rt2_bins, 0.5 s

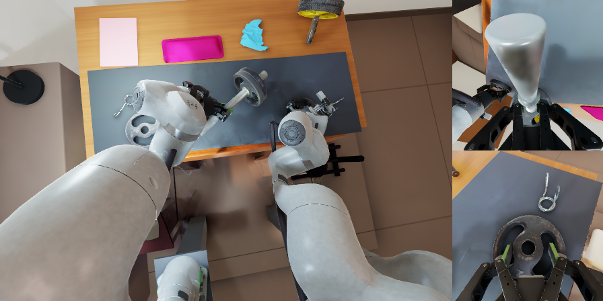R 558 -269 11, 31 -55 -78, -87 -50 1, 80. L 601 57 73, 7 -66 -75, 77 51 -37, 28. Camera 396 136 737, 7 -8 -99, -14 -99 7

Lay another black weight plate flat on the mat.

0 138 138 175 149 134 134 15 128 128 128 128 128 128 254
